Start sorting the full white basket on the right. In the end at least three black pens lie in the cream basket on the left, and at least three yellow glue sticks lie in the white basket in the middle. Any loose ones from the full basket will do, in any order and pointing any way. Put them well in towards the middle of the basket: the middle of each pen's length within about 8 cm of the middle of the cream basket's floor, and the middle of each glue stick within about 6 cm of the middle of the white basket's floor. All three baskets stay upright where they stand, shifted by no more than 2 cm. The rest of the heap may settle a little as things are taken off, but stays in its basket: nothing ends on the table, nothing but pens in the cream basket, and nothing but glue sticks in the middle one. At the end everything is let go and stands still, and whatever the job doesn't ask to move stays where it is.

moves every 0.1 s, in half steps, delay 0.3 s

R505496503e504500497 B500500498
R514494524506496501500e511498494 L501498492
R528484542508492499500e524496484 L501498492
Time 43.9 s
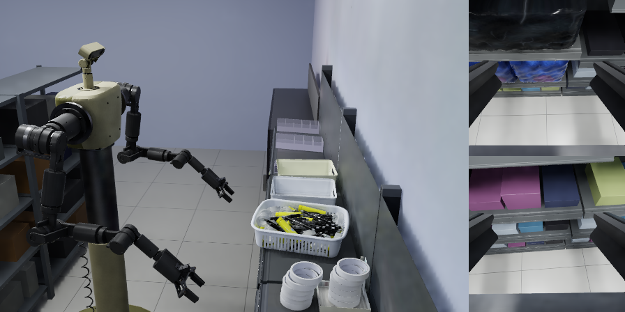C520 R471763604573568489484501401079e338707622 L498765811572569491488500401078e366707833 E500534

R542470557510490499500e537492475 L499498496
R550462568512486502500e552488466
R555450575512482502500e565482459
R551444578513482504500e570474452
R545440574511482508500e579464446
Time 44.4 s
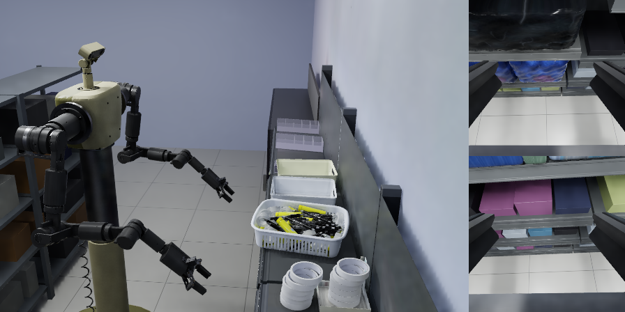C520 R478757611574567496489506401079e344705617 L498765811572569491487500401078e366707833 E500534

R533440564506480511500e582452440
R521444548502482514500e580442436
R508444527499486518500e581428432
R493446497493490523500e577414431
R479450467490496526500e569404430
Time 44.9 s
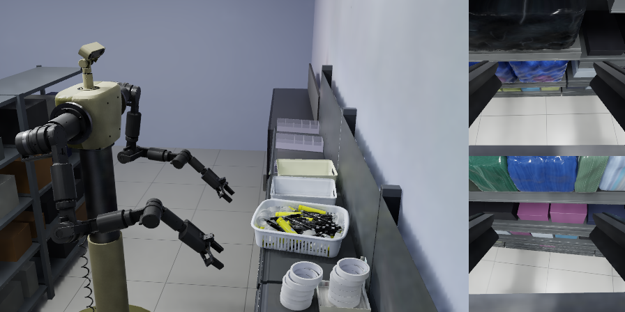C520 R490741629568572513504514401079e364695603 L498765811572569491487500401078e366707833 E500534

R468446434486504528500e558392427
R456442405482512529500e545386431
R442438377480520529500e529380431
R428430359480526529500e513376436
R414420349480532527500e500378439
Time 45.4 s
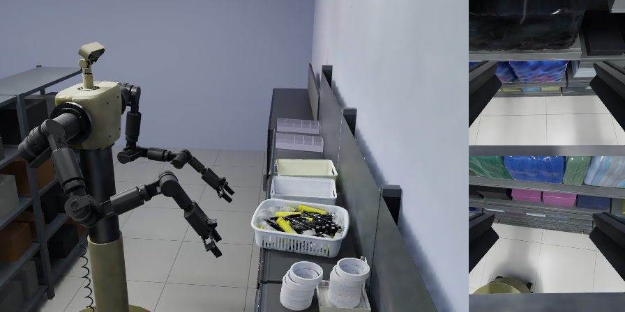C520 R486727619549587507502507400079e382670584 L498765811572569491487500401078e366707833 E500534

R404410346481540525500e484382446
R388412350483544525500e471392454
R376410362487546524500e460400457
R367410375491548521500e450410463
R364416396492548517500e443424468
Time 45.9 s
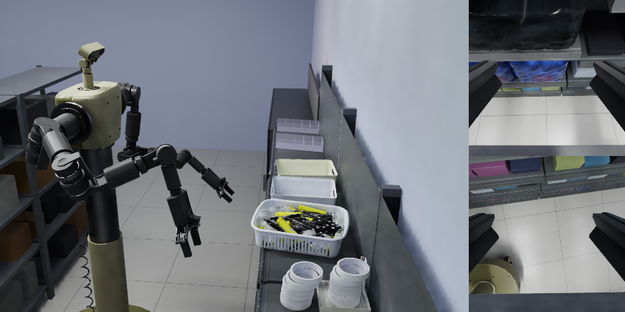C520 R463706580523595479471486405079e382639567 L498765811572569491487500401078e366707833 E500534

R365426414496548515500e440436472
R370436436500544514500e442448478
R378444451502540514500e443458482
R395456468504534512500e452470487
R410466480503528508500e456478488
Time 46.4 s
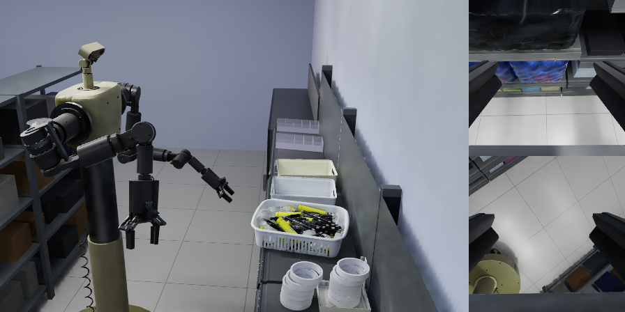C520 R427683549494594468435472429079e368617558 L498765811572569491487500401078e366707833 E500534

R430476490503522506500e464484491
R449484495503516506500e475490495
R472492500503508504500e490496497
R490498501e498500500
hold
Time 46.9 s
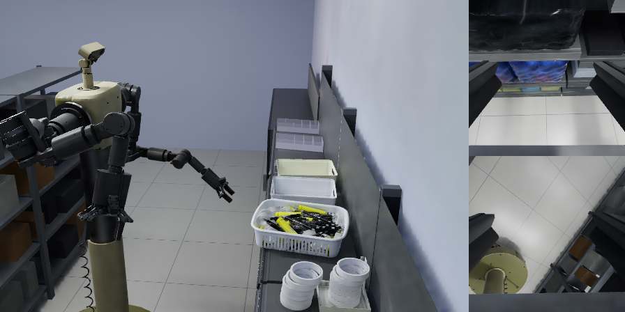C520 R402673542479594473420467450079e355610554 L498765811572569491487500401078e366707833 E500534

R501504504
R501504504
R501502504
hold
B504502503
B509505506
B513507508
B516509509
B517509511
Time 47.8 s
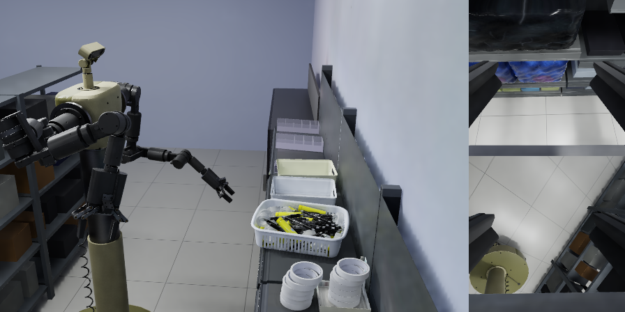C520 R400672541477594475419467452079e354610554 L498765811572569491487500401078e367707833 E500534

B517509511
B517509511
B517509511
B517509511
B517509512
